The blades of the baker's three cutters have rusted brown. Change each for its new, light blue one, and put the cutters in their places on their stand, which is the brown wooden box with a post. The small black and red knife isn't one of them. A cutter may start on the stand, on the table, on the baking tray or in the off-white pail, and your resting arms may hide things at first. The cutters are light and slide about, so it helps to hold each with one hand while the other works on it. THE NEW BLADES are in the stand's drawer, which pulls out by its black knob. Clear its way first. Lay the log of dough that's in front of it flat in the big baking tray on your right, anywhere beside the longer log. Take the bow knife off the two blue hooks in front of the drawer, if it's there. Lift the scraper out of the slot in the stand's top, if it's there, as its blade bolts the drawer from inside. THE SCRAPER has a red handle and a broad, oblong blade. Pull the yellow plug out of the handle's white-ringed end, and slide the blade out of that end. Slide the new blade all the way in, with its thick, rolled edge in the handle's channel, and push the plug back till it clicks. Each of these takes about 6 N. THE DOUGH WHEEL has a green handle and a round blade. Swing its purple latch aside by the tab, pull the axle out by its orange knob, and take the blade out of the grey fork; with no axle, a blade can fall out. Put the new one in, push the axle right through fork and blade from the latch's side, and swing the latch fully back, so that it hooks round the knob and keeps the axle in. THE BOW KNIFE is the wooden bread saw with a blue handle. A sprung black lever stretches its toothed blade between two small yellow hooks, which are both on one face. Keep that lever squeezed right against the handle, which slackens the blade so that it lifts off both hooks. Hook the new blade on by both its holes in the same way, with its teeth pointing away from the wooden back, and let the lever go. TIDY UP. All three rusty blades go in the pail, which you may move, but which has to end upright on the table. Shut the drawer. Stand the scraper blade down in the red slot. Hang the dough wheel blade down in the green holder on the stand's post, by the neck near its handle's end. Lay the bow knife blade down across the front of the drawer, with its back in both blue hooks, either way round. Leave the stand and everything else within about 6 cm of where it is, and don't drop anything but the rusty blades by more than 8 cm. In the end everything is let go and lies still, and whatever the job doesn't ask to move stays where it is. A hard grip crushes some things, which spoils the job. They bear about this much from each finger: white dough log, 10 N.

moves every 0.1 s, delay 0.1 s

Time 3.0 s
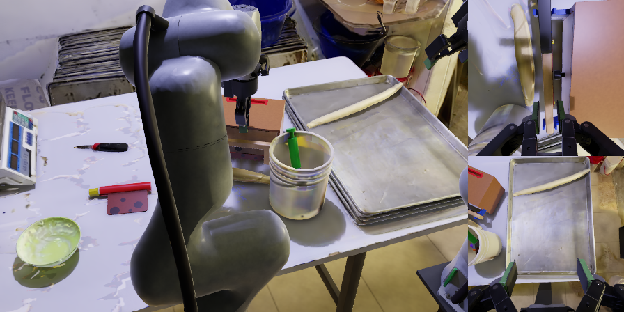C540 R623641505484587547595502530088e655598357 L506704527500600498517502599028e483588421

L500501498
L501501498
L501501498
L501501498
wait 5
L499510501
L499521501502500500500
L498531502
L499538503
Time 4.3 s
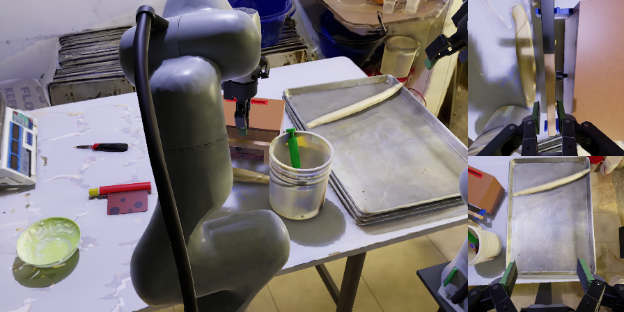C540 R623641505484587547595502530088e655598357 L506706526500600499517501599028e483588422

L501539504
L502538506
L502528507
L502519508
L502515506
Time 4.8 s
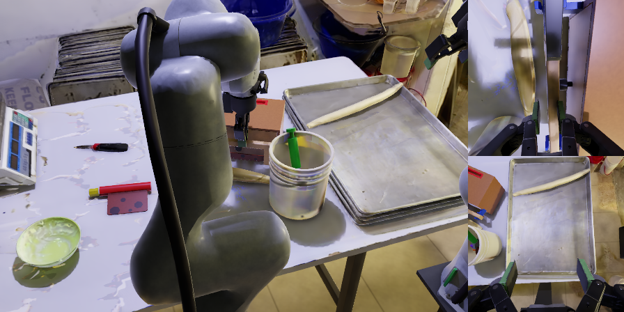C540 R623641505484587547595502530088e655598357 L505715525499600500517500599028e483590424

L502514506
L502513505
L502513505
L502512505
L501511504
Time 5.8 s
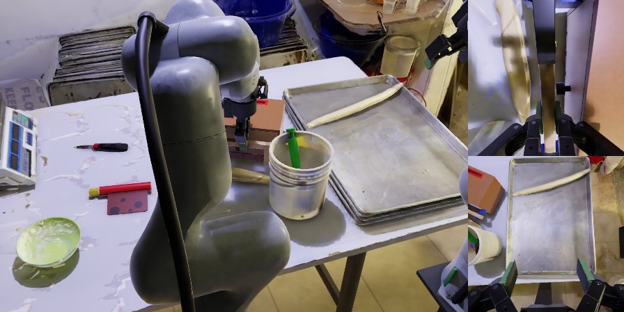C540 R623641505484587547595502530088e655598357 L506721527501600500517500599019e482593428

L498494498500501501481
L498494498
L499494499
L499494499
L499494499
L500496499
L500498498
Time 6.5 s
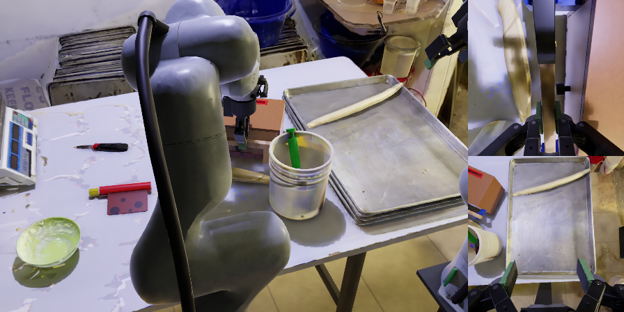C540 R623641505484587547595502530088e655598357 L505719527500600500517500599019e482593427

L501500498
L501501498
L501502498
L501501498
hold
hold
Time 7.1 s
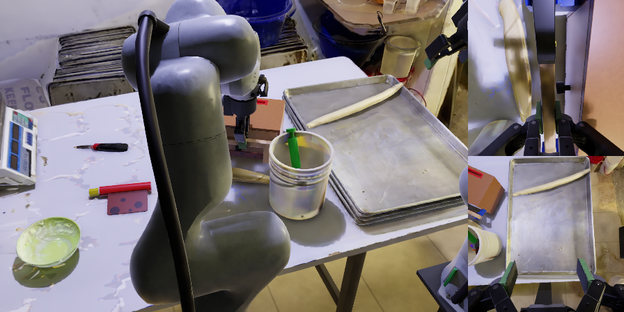C540 R623641505484587547595502530088e656598358 L505719527500600500517500598019e483592427

hold
R492501504496497501460 L500490499
R483502509491494502460 L500479499
R467503519483488505460 L500468499
R452503529476482508471 L501459499
R443501541471479511487 L502455498
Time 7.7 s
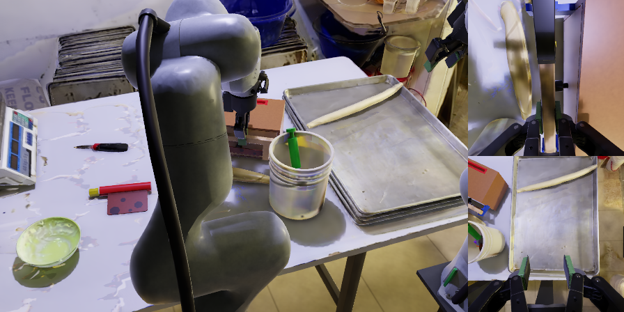C540 R619642505480589540594506535050e657594364 L505714527498600501519500598020e483591425

R439501550469477512493 L502455498499498497490
R438502555469477512500 L502456498499498497490
R438503557470477513500 L502458500498498496490
R437503555472477514500 L503459501498499496490
R437501553474478515500 L504459503499499496490
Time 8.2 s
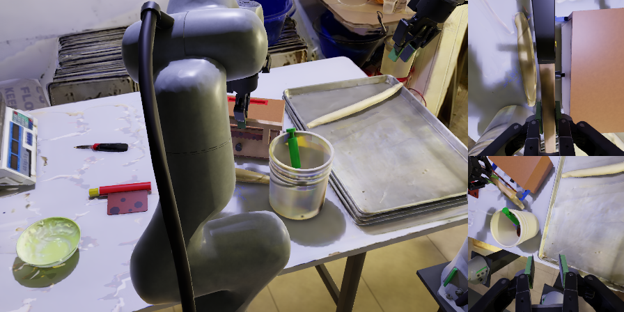C540 R595644519455589494575541552040e652574406 L505697526496600501518500598020e486584417

R436502550476478517500 L509460503500502495490
R435503547477479518500 L513461502501505494490
R434506542479480519500 L529456499506516492490
R433510538480480519500 L543450497510525490490
R439513531483483518500 L557444493516534491490
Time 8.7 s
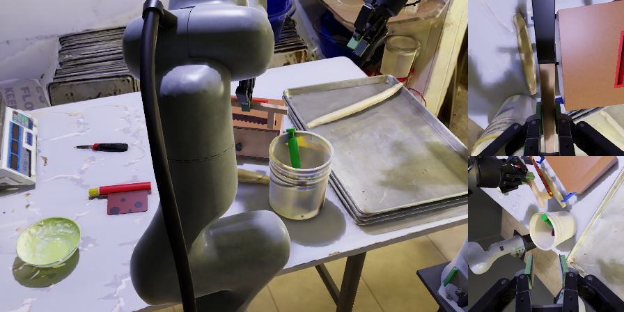C540 R571646531441568456548573549040e630577444 L512682526502600505533494594020e489580409

R446513525486485517500 L564442490520538492490
R459510518489489514500 L568445486523540495490
R470503512492491512500 L568450485525541497490
R483496508496494508500 L562466487525538499490
R492491505499496506500 L556479490525535500490
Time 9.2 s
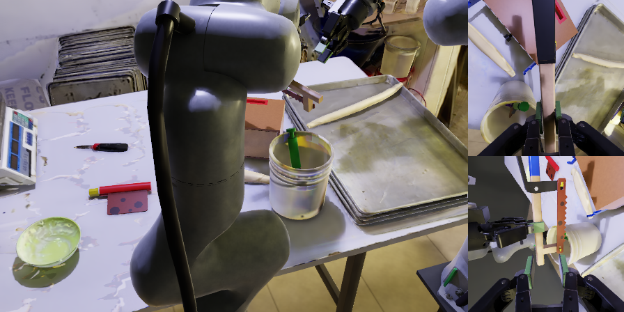C540 R555653537439550439530586541040e617590465 L539662522517595528575469558020e496574394

R497489503500498504500 L542493494520527501490
R498488502500499504500 L532501497516520500490
R498490501499499503500 L518502501509511499490
R498491501499499503500 L509499505505505497490
R498494501 L504494507503501497490
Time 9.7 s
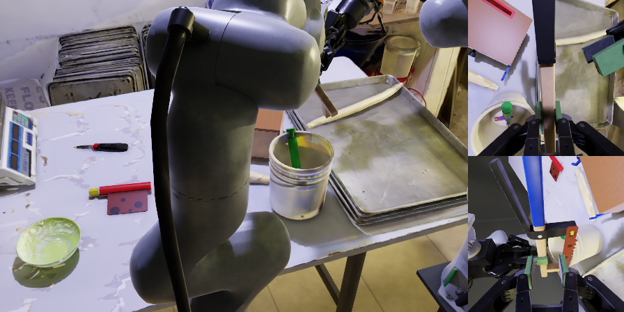C540 R554651537438549439528586542040e617592467 L550663518523589539589465530020e500572386

R498497501 L504491508502500496490
L504491508502499496490
R499502501 L504492507501499496490
R499502501 L503493506501499497490
R500502501 L502494505
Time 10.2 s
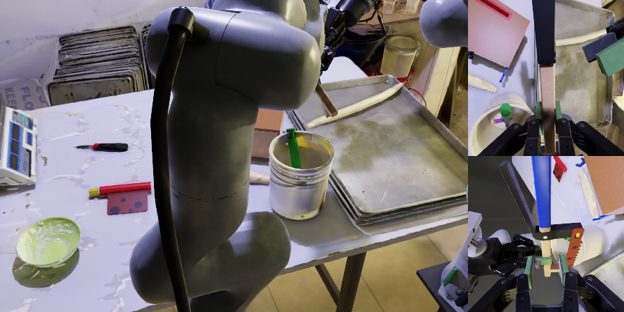C540 R554650537438548438526587542040e617592468 L551663519524588540588463528020e500572386

L502495504
L501497503
L501499502
hold
L500502500
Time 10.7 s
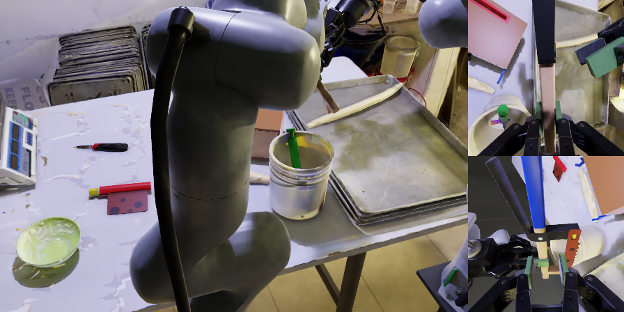C540 R554650538438548438526587542040e617592468 L551661520525588541588461529020e500572386

L500502500
L500502500
L500502500
L501502500
L501502500
L501502500
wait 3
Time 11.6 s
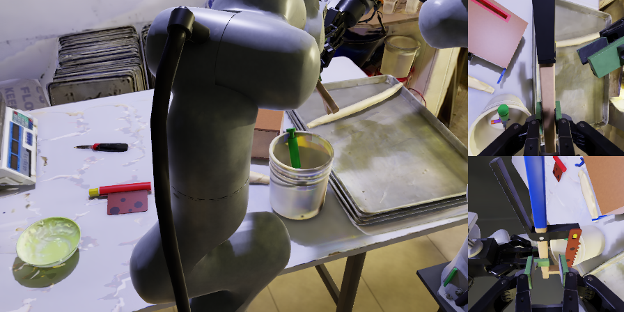C540 R554650538438548438526587542040e617592468 L551661520525588541588462529020e500572387

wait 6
R493503491
R486506483499499501500
R480511476
R476514472
R476515473
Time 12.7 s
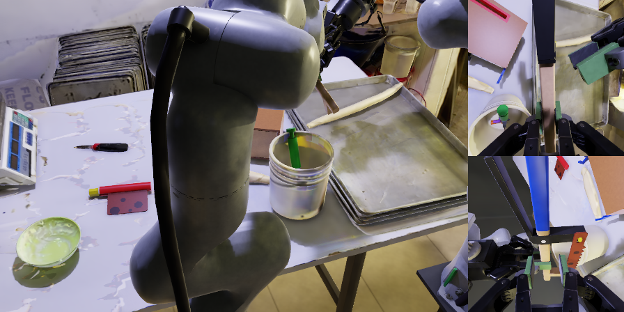C540 R550653534439547436525588540040e616592467 L551661520525588541588461529020e500572387

R479514474
R487508481502502501500
R494504487502503501500
R499501492502503501500
R500500494502503501500
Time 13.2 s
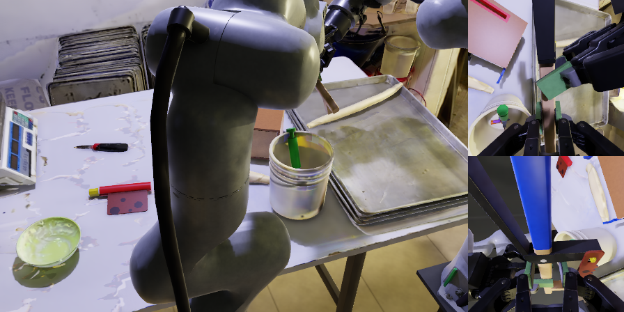C540 R545656529439546435525588539040e614590464 L551661520525588541588461529020e500572387

R500500495502502501500
R499500495502502501500
R499500495
R499500495
R499501496501500500460
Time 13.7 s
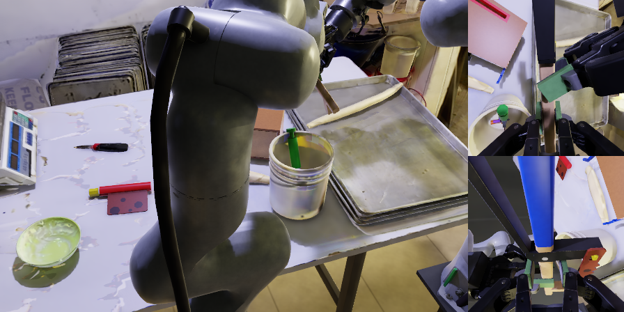C540 R545656528438546437525588540040e615589463 L551661520525588541588461529020e500572387

R500501498501500500460
R500502500500500499461
R501501500500499499478
R500500500500499499480
R500500500500499499480
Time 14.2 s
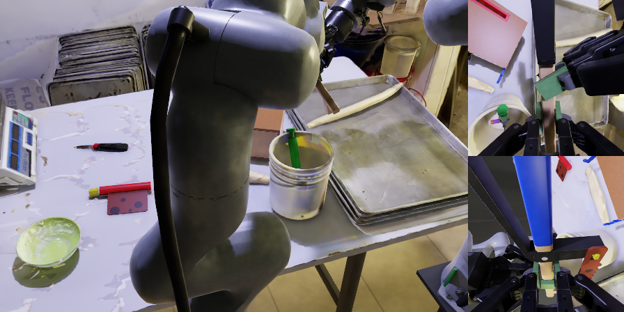C540 R545656528437547438525588541020e615588461 L551661520525588540588461529019e500572387

R500500500500499499480
hold
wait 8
L499500500500500500514
L499500500500500500509
L499500500500500500509
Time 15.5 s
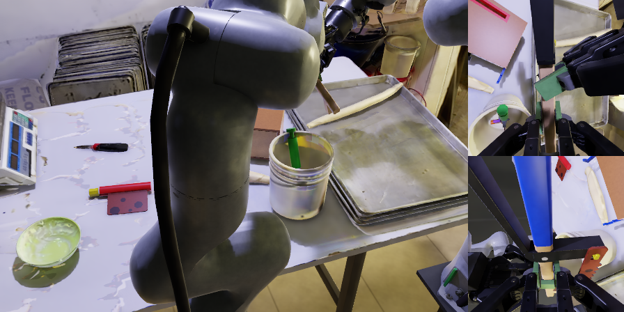C540 R545656527438547437525587542020e615588461 L551661520525588541588461529027e500572387

hold
R502500503 L499502499
R503500504 L499502499
R503500504 L499502499
R503500504 L499502499
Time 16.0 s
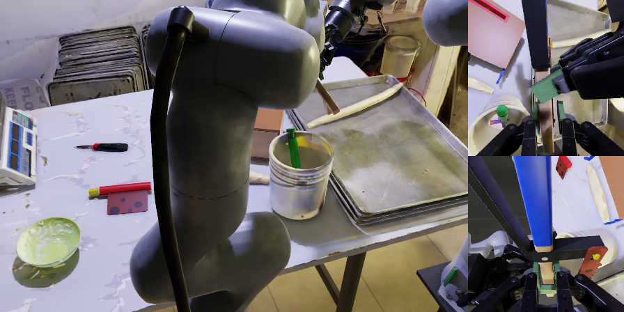C540 R544656527439547437525588541020e615588461 L552661521526588541588461528028e500572387

R503500503 L499502499
R502500503 L499502499
L499502499
L499502499
L499502499
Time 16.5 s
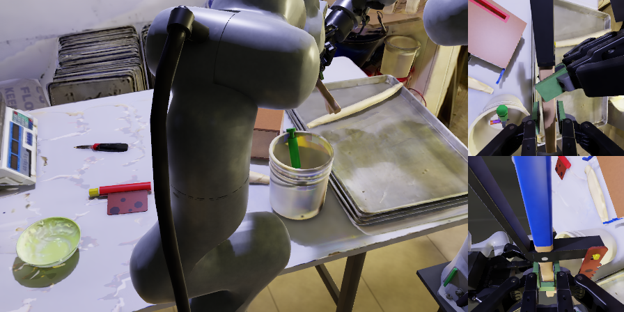C540 R545656528438547437526588541020e615588462 L552661520526588541588461529028e500572387

hold
hold
hold
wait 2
L497490496
L494481492
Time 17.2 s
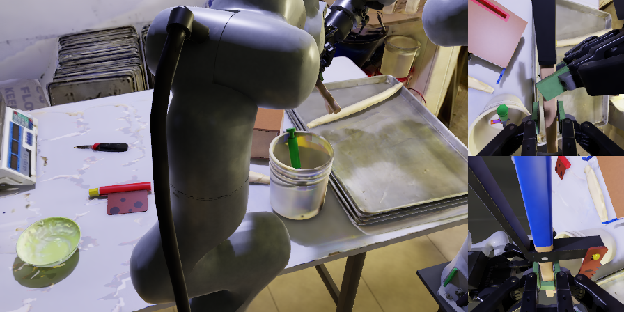C540 R545656528438547437526588541020e615588462 L551662520525588540588461529028e500572387

L493475489
L493470485
R506502500497506493490 L496474486
R513504499494511486490 L499480488
R526510499489522474490 L501488491
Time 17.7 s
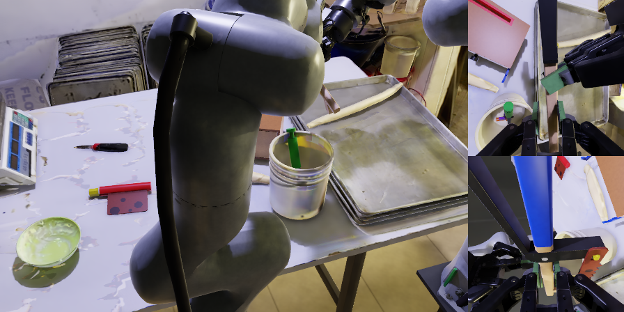C540 R545656528438548438529588538020e615588461 L548656519524588541588463528028e501572383

R538515496486530465490 L503493493
R546520491485538460490 L502496494
R550521485484542460490 L501498496
R552525480484546463490 L500499497
R553529478485548465490
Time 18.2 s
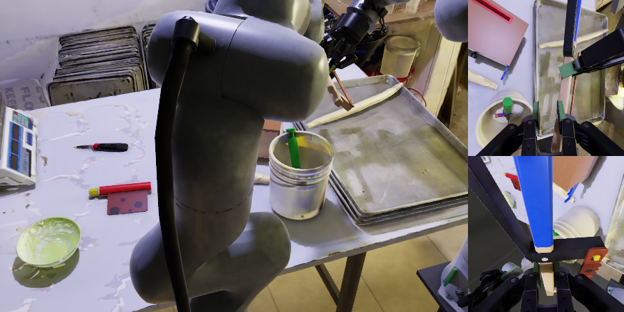C540 R561664533442567454578563494020e620582453 L549654517526588540588461529028e502571380

R553536477485550469490
R552540476486550471490
R551544477487551475490
R550547477488552477490
R549550478490553481490
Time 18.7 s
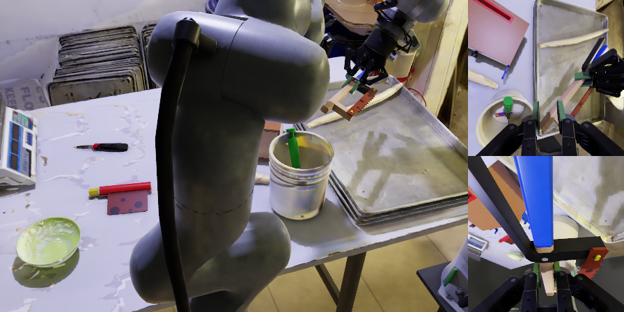C540 R581680532448582476568524431020e630575441 L549654517525588540588461529028e502571379

R548552478491553483490
R547554479492553487490
R546555479493552489490
R543555481495551492490
R539555483496551495490
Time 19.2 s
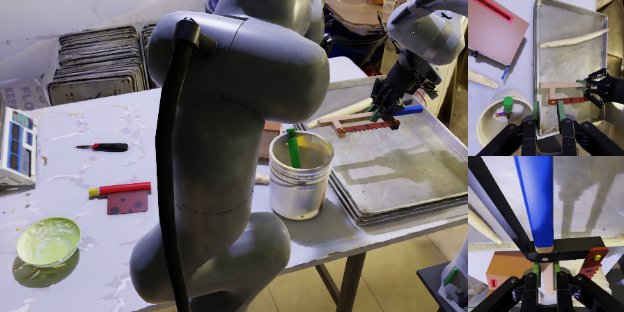C540 R600703530457590500508504400020e634573437 L549654517525588540588461529028e502571379

R533552485497545498490
R529552488498539498490
R520542491498526497490
R514534493499514496490
R507528494500506495490
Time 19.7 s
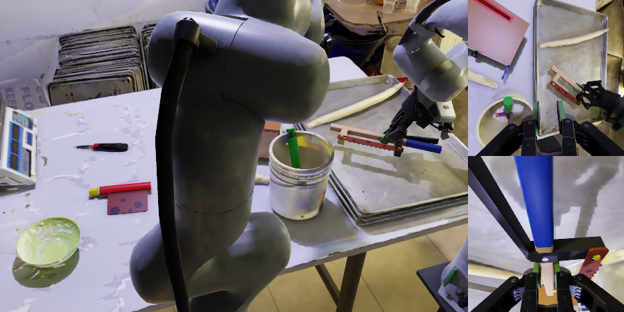C540 R609717528459590515462498408020e631574440 L549654517525588540588461529028e502571379

R504523496502501496490
R503518498502499496490
R503516499502498496490
R504514499502498497490
R504513498502498497490
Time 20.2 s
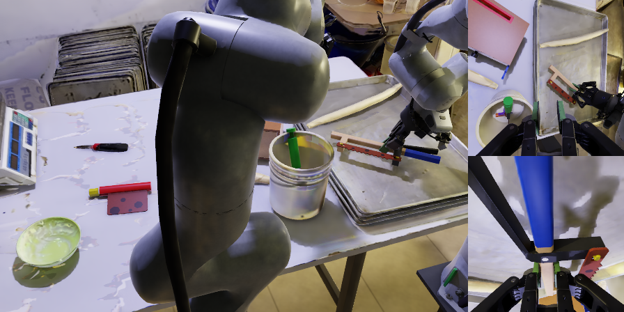C540 R609725528461591516457498410020e626577446 L549654517525588540588461529028e502571379

R504513497502498497490
R503512496502498497490
R502512496502498497490
R502513495501498497490
R503510495501498497490
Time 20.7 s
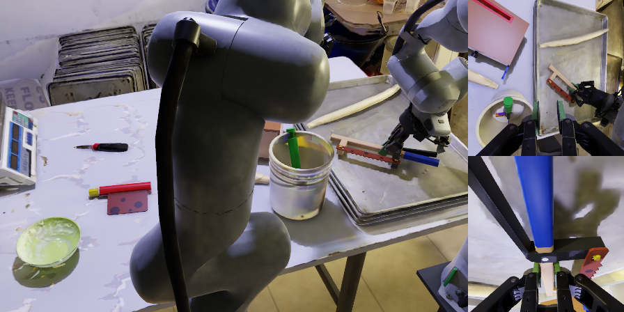C540 R609728528461591517457499410020e623578448 L549654517525588540588461529028e502571379

R503508495501497497490
R503506496502497498490
R503504496502498498490
R503504495502498498490
R503504494501498498490
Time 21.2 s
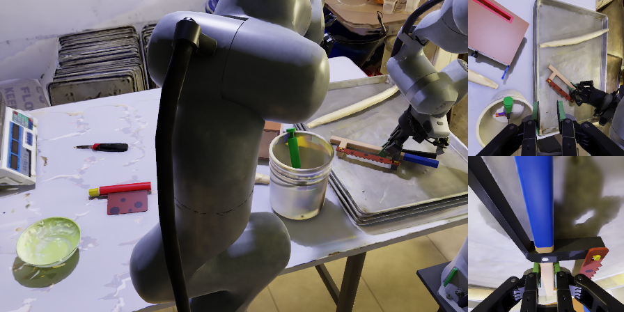C540 R609729528461591517457499410020e622579449 L549654517525588540588461529028e502571379

R503504494501498498520
R503503495501499498520
R503502495500499498520
R502501495500500499512
R501501495
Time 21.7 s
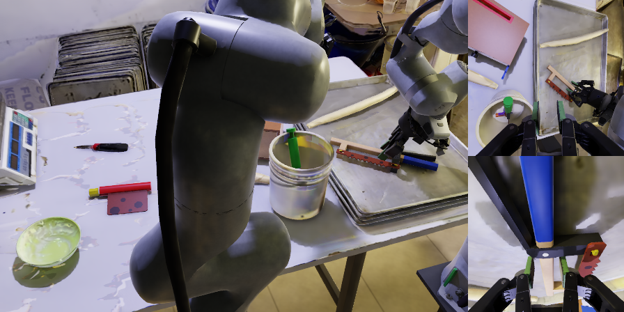C540 R610730528463591518459501409040e622579450 L549654517525588540588461529028e502571379

R501500496
R500499498
R499498499
R499498500
R499498500
R499498500
R499498500
R499498500
R499498500
R499498500
R499498500
R499498500
R499498500
R499498500
R499498500
R499498500
hold
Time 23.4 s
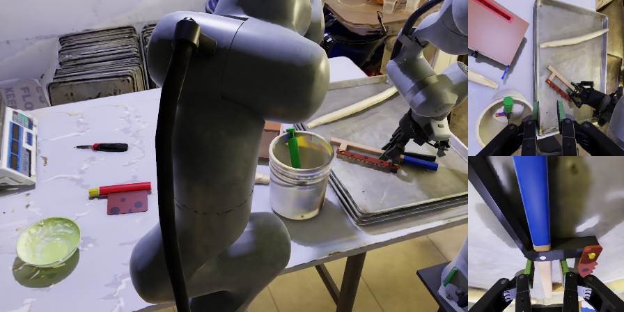C540 R610730527463591518459501409040e623579449 L549654517525588540588461529028e502571379

hold
hold
hold
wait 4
R504489498 L493510500500508504515
R508478496 L485519500501515509516
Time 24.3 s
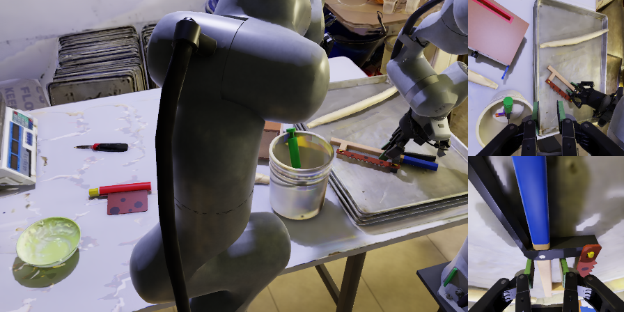C540 R610730527463591518459501409040e623578449 L549654517525588541588462528029e502571380

R511472495 L471536499501529516514
R512468494 L459551498500539522500
R509476494 L450561498499547525500
R506485495 L447565498498551526500
R505494495 L447565498497553525500
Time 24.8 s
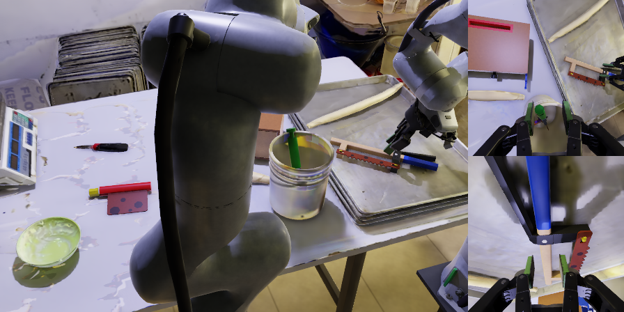C540 R612721526462590519459502409040e629575442 L534668516520592532597486479044e499572386

R505500497 L447564498496554524500
R506502499497500498500 L447565498496555522500
R506502500497500498500 L447565498495555520500
R505502501 L448568498494554518500
R503501502 L450571499493553516500
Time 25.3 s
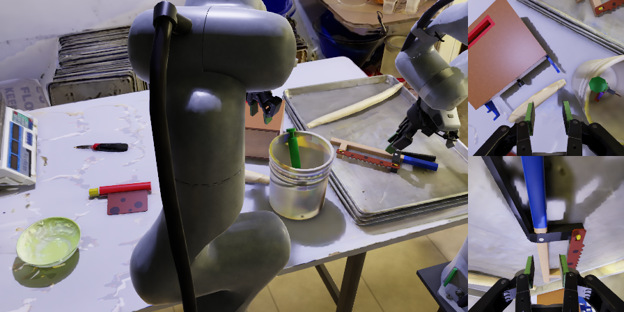C540 R613720525462591518459501409040e631574440 L514692515511598517560508420044e492575399

R501501502 L453574501492551513500
R500501502 L456577503492550511500
R499501502 L463574505493544509500
R499501502 L469570507493539507500
R499501502 L478556507495529504500
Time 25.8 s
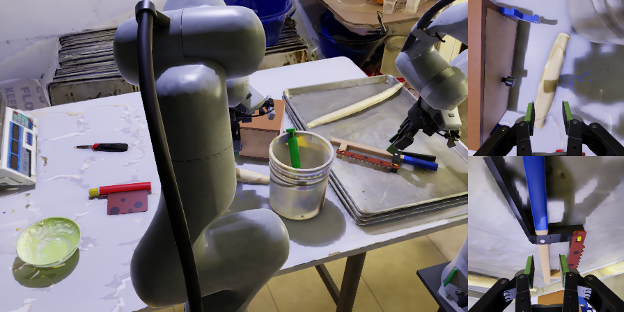C540 R614720525463591517459501409040e631574440 L498715513503600504506504400044e484582413

R499501502 L485542508496522503500
R499501502 L491524507498513502500
R499501502 L495511506500508502500
R500502502 L497503504501504502500
R500502501 L497500503501503502500
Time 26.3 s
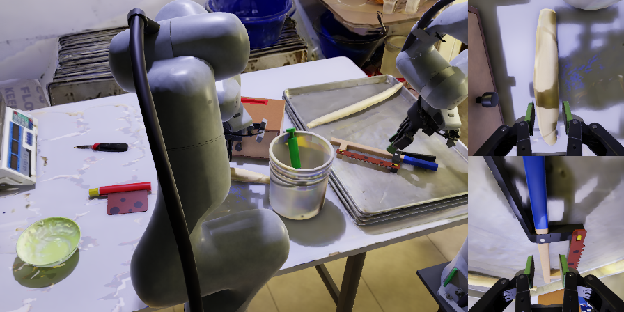C540 R613720525462591517459500409040e631574440 L494729514502600499484500401044e479590423

R501502500 L497501502
R501503500 L497501501
R501503500 L498501500
R501502500
hold
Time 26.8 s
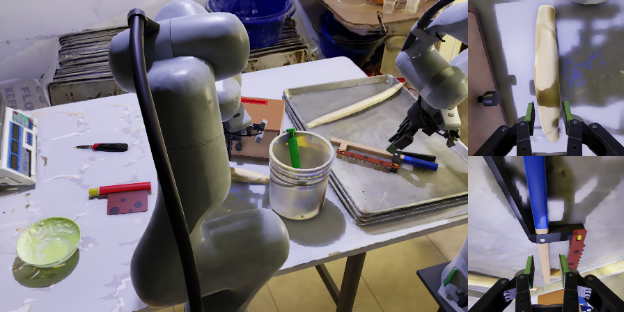C540 R613720525462591517459500409040e631574440 L493728514500600500481500402044e479590423

hold
hold
L502502500
L501502499
L501502499
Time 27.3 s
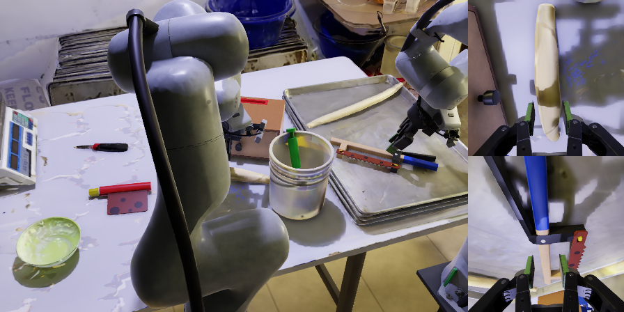C540 R614721525463591517459500409040e631574441 L493728514500600500481500402044e479590423

hold
hold
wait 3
L503504500
L506508500
L506511500
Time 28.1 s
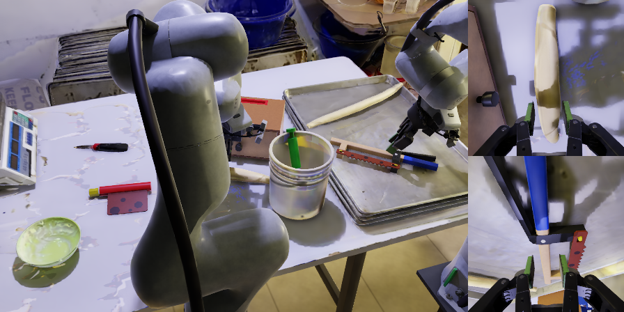C540 R614721525463591517459500409040e631574441 L493729514500600500482500402044e478590424

L505512500
L503512500
L502511501
L501511501
L500511502
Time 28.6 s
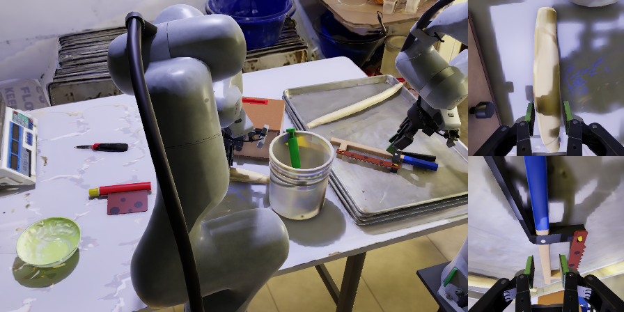C540 R614721525463591517459500409040e631574441 L495733514501600500482500402044e478592426

L499511502
L499511502
L499511503
L499512502
L499510502
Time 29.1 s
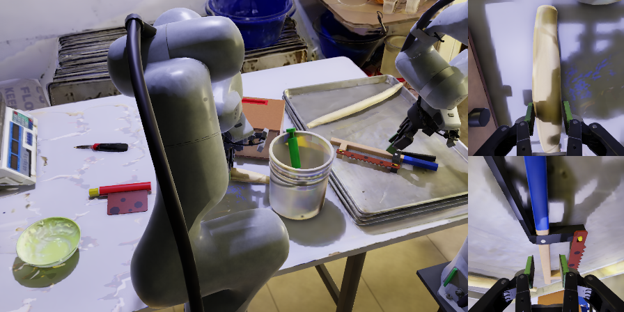C540 R614721525463591517459500409040e631574441 L495736514501600501482501402044e477594427

L499509501
L499506501
L499505501
L498503501
L498503501
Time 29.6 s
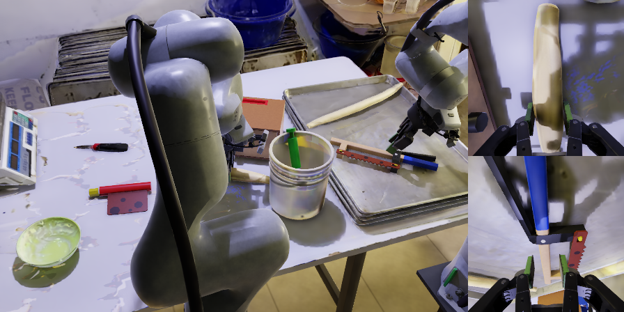C540 R614721525463591517459500409040e631574441 L495738514501600501482501402044e477595428

L498503501
L499502501
L499502501
L499501501
L499501501
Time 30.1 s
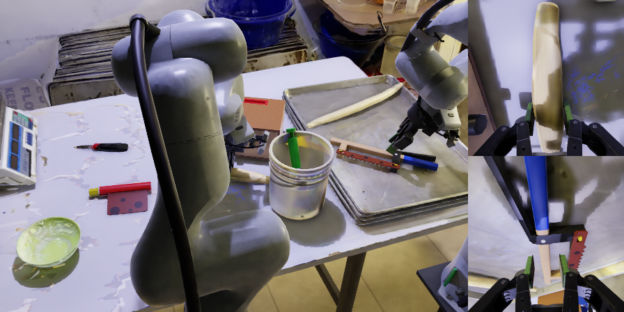C540 R614721525463591517459500409040e631574441 L495738514500600500482500402044e478595428

hold
hold
hold
hold
hold
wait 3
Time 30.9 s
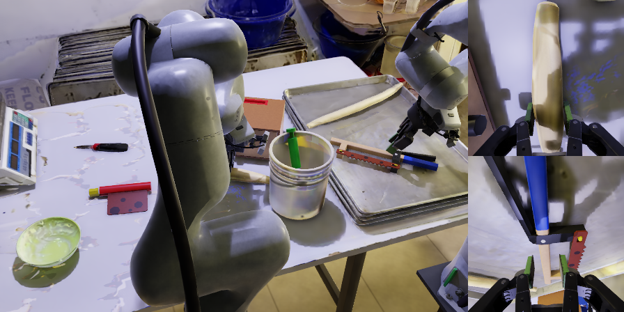C540 R614721525463591517459500409040e631574441 L495738514500600500482500402044e478595428

L499495501
L499489501
L499482500
L499476500
L501472499
L502468496
L503471494
L504474492
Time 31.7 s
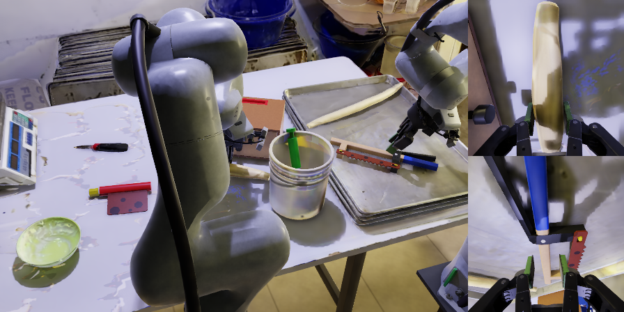C540 R614721525463591517459500409040e631574441 L493735517499600500482500402044e478594428

L504478491
L505481490
L505482490
L503484490
L501487491
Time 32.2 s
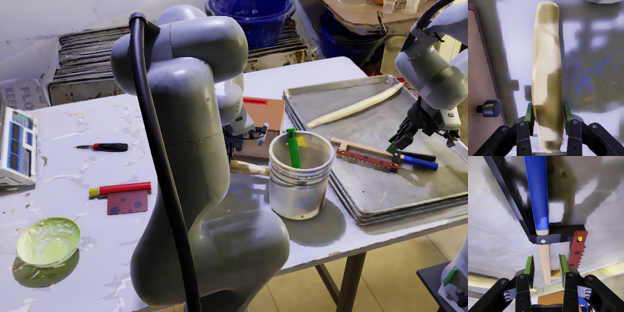C540 R614721525463591517459500409040e631574441 L494732516500600500483500402044e479593426

L499491493
L499496496
hold
L501502501
L501503503
